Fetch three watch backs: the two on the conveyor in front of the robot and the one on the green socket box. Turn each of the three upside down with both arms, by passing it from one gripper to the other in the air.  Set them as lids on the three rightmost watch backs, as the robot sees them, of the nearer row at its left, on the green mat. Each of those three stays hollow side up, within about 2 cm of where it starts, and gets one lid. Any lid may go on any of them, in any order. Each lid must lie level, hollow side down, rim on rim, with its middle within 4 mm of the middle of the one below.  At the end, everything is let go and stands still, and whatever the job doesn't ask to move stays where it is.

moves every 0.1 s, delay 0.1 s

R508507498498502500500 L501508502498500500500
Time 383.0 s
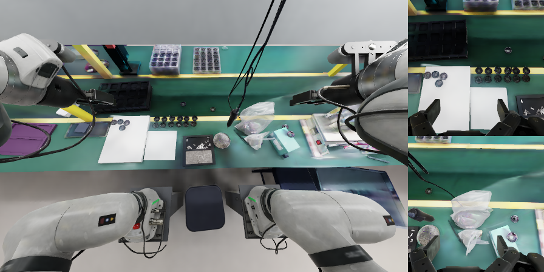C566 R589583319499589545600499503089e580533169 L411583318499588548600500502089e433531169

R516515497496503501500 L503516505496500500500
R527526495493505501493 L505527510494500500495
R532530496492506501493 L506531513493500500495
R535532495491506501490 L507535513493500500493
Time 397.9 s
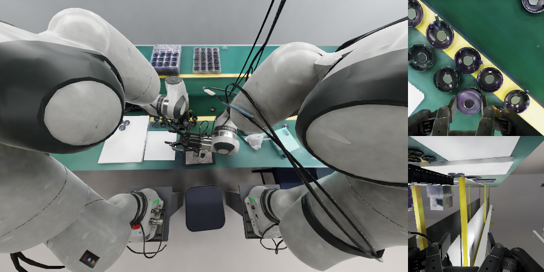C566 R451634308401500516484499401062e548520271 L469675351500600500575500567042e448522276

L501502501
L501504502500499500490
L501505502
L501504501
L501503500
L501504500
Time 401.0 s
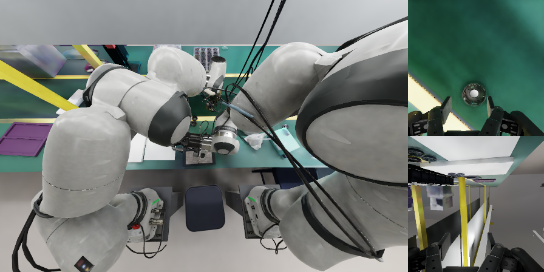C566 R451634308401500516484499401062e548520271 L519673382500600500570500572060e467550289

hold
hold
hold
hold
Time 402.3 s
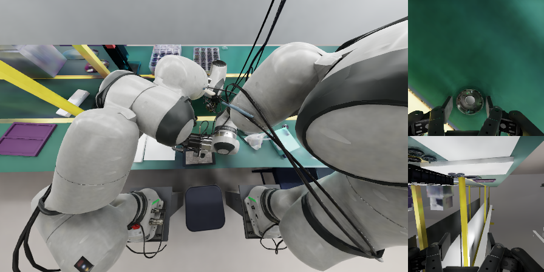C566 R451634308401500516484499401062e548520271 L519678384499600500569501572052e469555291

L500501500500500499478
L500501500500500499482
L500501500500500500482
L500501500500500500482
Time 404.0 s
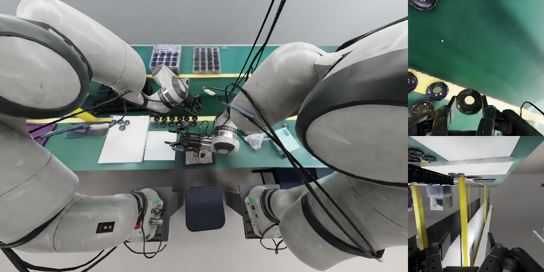C566 R451634308401500516484499401062e548520271 L492661370548587510573454551043e431525284

L484491488503505490490
L476487479505506485490
L472484471507509482490
L463479463508510477490
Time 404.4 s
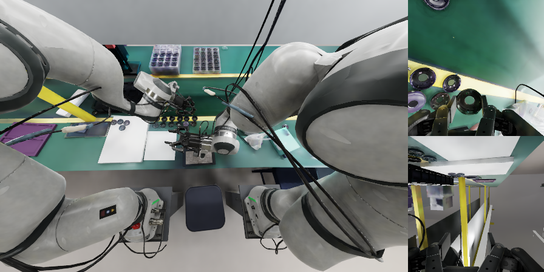C566 R451634308401500516484499401062e548520271 L482657362565576509567438541043e418522280

L461480461507510478490
L470480460507511478490
L471480458508510478490
L470479452508510478490
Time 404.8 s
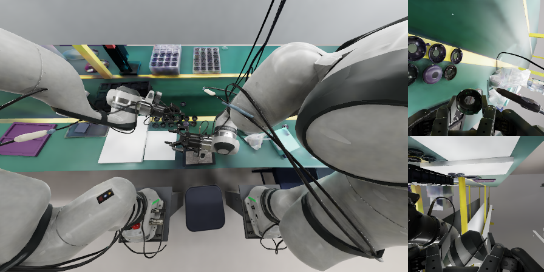C566 R451634308401500516484499401062e548520271 L468648346587549505547415524043e404520272

L471479449507511479490
L473479448507511479490
L473479448507511479490
L477482454506509482490
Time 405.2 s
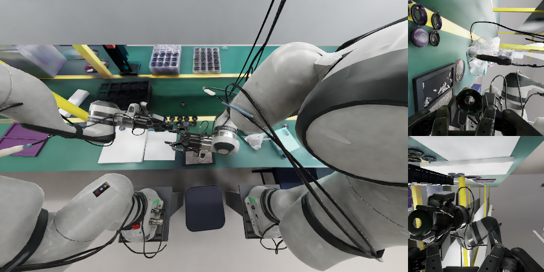C566 R451634308401500516484499401062e548520271 L456639324598520494520402508043e393522268

L480486462505508486490
L488490476504506491490
L491493484502504493490
L496497493501501497490
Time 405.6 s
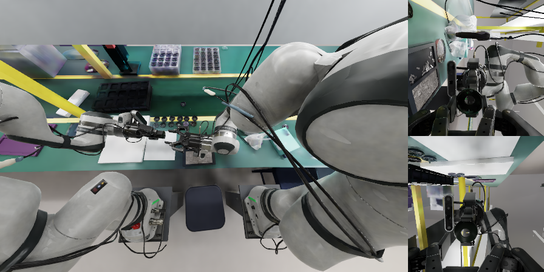C566 R451634308401500516484499401062e548520271 L449634310599501485502400501043e384526267

L498499498
hold
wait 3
R491499501500500500495
R482499503501500500495
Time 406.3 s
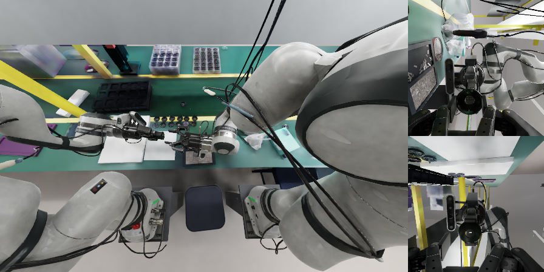C566 R451633308401499516484499401062e548521271 L448634309599500485500400500043e383526267

R480500503500500499495
R486503502
R495502502
R498502501
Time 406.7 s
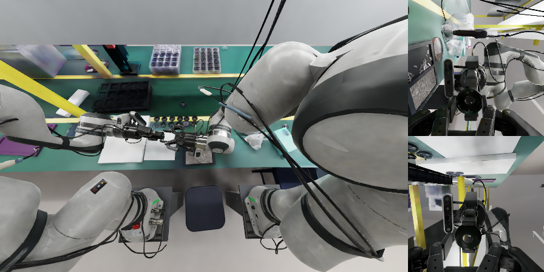C566 R445633309401500516484500401057e546521271 L448633309599500485500400500043e383526267

R498502500500500500468
R498502500500500500468
R498501501500500500471
R498502500500500500481
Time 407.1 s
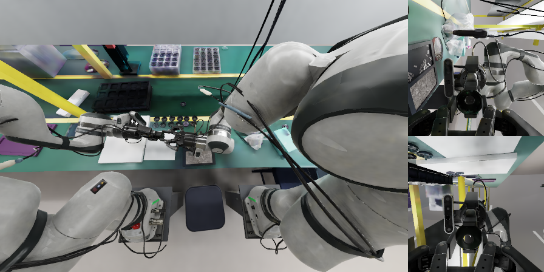C566 R445633309401500516484500401044e546521271 L448634309599500485500400500043e383526267

R498501500500500500482
R499501500500500500482
hold
hold
L501500499500501500519
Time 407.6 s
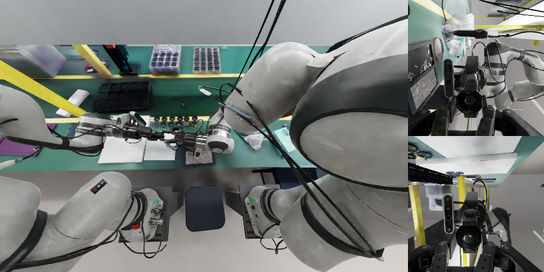C566 R445633309401500516484500401043e546521271 L448634309599500485500400500043e383526267

L501500500500501500519
L500500499500500500519
L498501500500500500511
L485501502
